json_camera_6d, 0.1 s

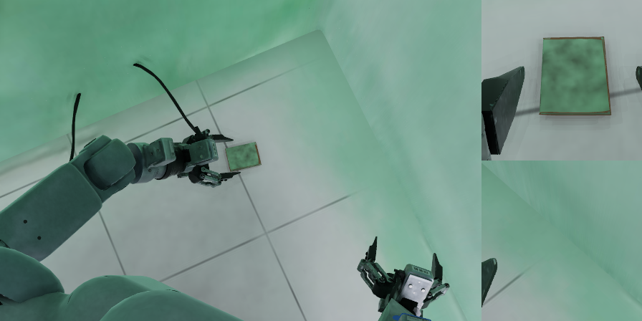R 283 146 1097, 24 -65 72, 96 27 -7, 101. L -15 -8 1315, 75 -5 66, 22 96 -17, 69. Camera 1331, -1 -18 -98
{"right": {"position": [0.283, 0.146, 1.097], "rotation": [0.151, -0.712, -0.686, 0.959, 0.275, -0.074], "gripper": 0.101}, "left": {"position": [-0.015, -0.008, 1.315], "rotation": [0.626, -0.276, -0.729, 0.223, 0.960, -0.172], "gripper": 0.069}}

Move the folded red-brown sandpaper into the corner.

{"right": {"position": [0.283, 0.146, 1.097], "rotation": [0.151, -0.712, -0.686, 0.959, 0.275, -0.074], "gripper": 0.101}, "left": {"position": [-0.003, -0.010, 1.328], "rotation": [0.626, -0.279, -0.728, 0.225, 0.959, -0.174], "gripper": 0.069}}
